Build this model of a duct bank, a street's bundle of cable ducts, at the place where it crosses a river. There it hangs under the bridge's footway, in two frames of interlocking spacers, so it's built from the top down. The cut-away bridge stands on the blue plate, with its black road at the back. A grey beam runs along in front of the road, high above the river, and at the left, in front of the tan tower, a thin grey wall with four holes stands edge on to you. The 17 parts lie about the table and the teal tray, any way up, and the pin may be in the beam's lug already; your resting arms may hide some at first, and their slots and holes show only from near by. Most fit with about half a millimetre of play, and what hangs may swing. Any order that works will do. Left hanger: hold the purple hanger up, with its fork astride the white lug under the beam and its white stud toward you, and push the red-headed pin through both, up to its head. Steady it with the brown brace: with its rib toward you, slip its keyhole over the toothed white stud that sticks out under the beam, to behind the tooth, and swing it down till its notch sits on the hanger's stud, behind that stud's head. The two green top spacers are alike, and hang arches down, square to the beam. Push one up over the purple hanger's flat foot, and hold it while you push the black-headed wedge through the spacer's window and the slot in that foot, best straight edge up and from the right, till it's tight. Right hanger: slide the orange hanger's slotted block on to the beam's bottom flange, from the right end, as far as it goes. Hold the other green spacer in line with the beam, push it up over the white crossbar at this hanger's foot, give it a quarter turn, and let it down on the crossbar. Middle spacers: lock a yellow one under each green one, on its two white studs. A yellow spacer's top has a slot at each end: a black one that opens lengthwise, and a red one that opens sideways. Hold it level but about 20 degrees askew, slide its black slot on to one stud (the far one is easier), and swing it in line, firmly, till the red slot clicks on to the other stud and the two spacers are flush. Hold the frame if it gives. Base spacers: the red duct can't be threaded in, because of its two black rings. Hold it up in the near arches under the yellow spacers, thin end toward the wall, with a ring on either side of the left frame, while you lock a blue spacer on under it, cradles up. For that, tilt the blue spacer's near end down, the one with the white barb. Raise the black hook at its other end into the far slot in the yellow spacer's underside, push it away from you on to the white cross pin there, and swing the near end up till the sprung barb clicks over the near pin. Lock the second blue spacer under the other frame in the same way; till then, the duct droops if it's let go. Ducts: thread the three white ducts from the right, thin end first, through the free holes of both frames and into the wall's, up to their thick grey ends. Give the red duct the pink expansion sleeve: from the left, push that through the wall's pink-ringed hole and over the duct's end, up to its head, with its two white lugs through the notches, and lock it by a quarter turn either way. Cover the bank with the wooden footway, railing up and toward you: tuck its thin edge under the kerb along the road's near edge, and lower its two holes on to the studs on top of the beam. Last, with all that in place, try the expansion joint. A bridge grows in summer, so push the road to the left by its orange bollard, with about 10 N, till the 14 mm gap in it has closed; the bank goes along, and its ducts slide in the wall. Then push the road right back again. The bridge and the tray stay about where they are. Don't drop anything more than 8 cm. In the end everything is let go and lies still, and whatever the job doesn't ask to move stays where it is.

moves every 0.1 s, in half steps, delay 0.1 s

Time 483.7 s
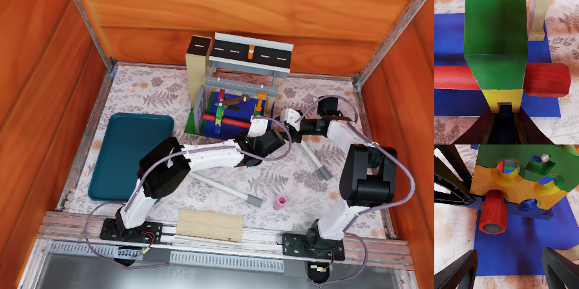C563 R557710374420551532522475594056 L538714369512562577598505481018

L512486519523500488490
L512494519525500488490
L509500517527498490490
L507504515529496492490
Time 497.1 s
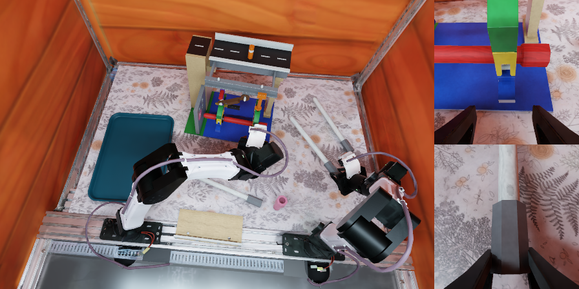C563 R613727336473574562589496545028 L537712363514552584598502483049

R491440519524482502490
R488472525534472497490
R484488531544464492490
R492486545557456481490
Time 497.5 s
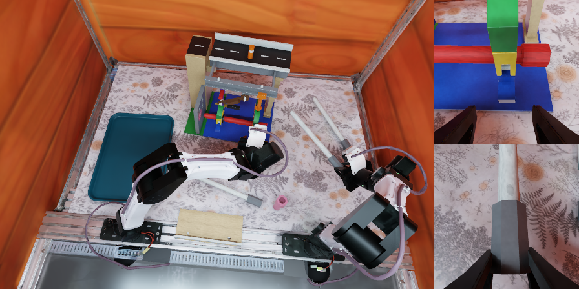C563 R613718338472571565585488551028 L537712363514552584598502483049

R500484554566452473490
R507472568575448464490
R514462579581446459490
R513458589583446457490
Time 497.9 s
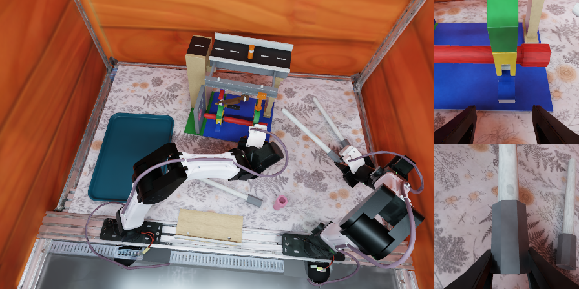C563 R615718346467560573570464561028 L537712363514552584598502483049

R512454597583446455490
R510446603586446453490
R505444606588444451490
R496452595584446453490
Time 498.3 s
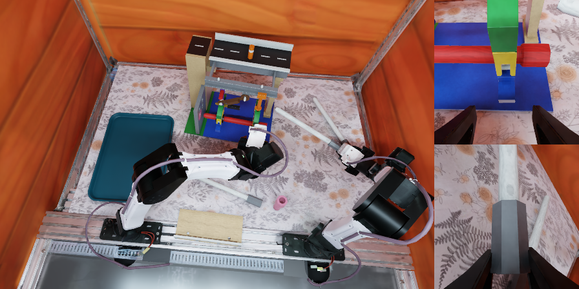C563 R618717359461545581546433559028 L537712363514552584598502483049

R487460583581446455490
R481468564571452462490
R478474548564458467490
R478478528548466476490
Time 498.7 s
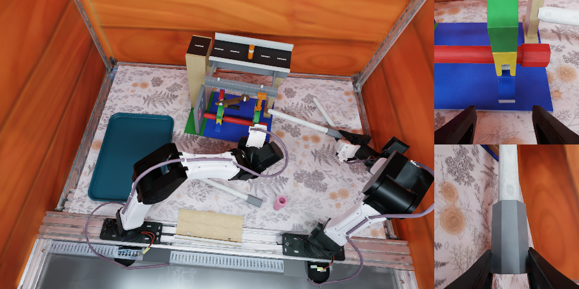C563 R619715372452529583519411542028 L537712363514552584598502483049

R479484516537472483490
R485484507527478492490
R486488501520482496490
R486490497516484501490
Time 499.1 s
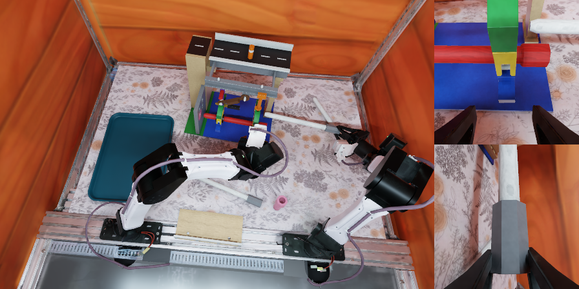C563 R618714375449524583508406532028 L537712363514552584598502483049

R486492495512486501490
R486494495512486503490
R483496493510486503490
R485496493508488503490
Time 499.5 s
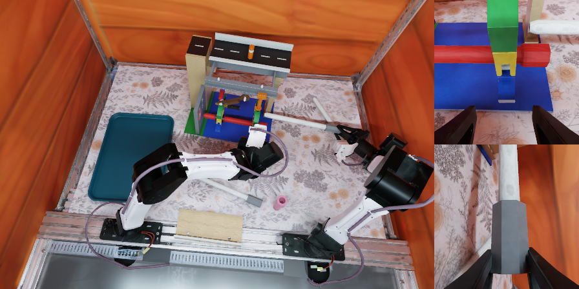C563 R618714376448522582506404529028 L537712363514552584598502483049

R488496495506490504490
R492496495504494502490
R496500496
hold
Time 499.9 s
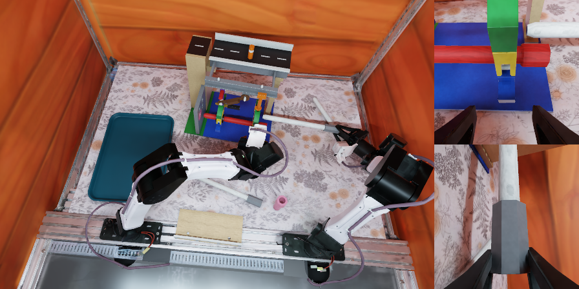C563 R616713375444518581505403525028 L537712363514552584598502483049

hold
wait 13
R496502496496504502490
R490500495494508500490
R487500493494510500490
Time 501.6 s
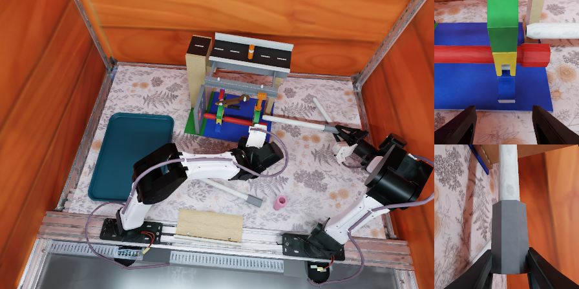C563 R616714375443518580506404526028 L537712363514552584598502483049

R486488499498508498490
R484474505504504496490
R485466511508502495490
R487466509510502495490
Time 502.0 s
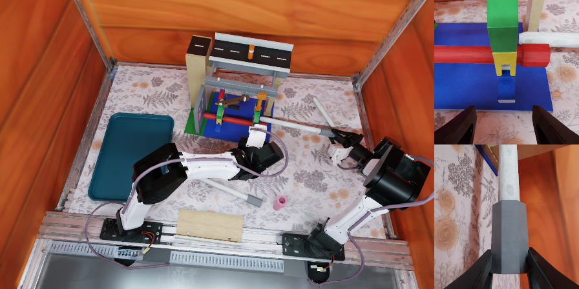C563 R613717373445521581509405531028 L537712363514552584598502483049

R487468509508502495490
R487468509510502495490
R485466511509502493490
R485468509510502495490
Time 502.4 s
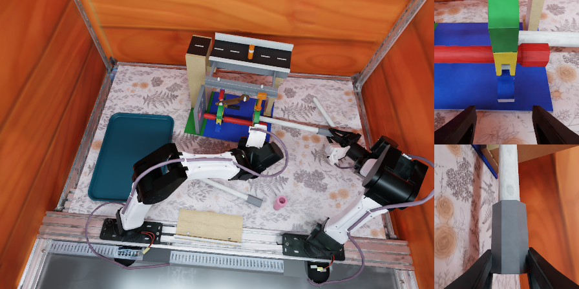C563 R611717374445521581509405531028 L538712363514552584598502483049

R485466509510502495490
R485466509510502495490
R483466511510502495490
R483466511510502495490
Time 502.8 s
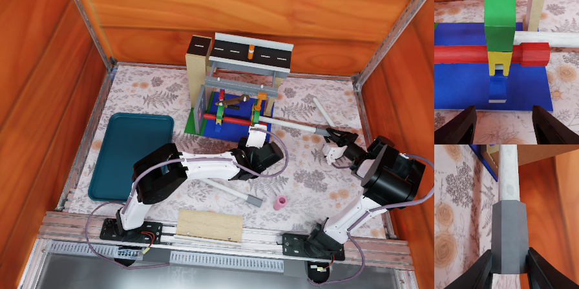C563 R609717374445521581509405531028 L538712363514552584598502483049

R479466512510502495490
R475466512510500495490
R471464512510500495490
R500500500500500500490
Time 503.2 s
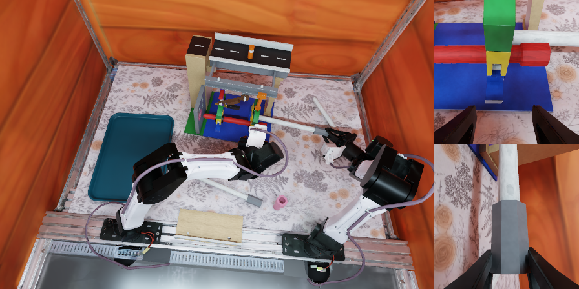C563 R608717374447521582509405530028 L538712363514552584598502483049

R500500500500500500490
R500494496
R494494498
R496494498
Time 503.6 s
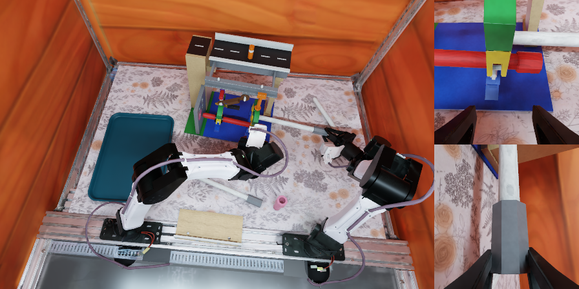C563 R607718375448522583508405531028 L538712363514552584598502483049

R494494498
R500486498504494502490
R504478500504490504490
R508472499506488504490
R512466503510488501490
R516464505512492497490
